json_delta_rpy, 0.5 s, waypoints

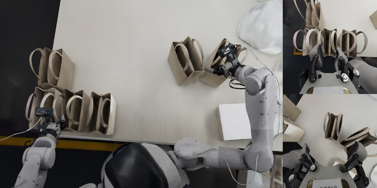R 334 -545 440, 71 22 -67, 15 -97 -17, 126. L 400 235 427, 67 -31 -67, -42 -91 0, 41. Camera 114 -61 1510, 20 -9 -97, -41 -91 0

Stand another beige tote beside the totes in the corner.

{"right": {"position": {"x": 94.9, "y": -30.2, "z": 0.2}, "rotation": {"roll": 10.6, "pitch": 3.0, "yaw": -6.7}}, "left": {"position": {"x": -0.1, "y": -0.1, "z": -0.2}}}
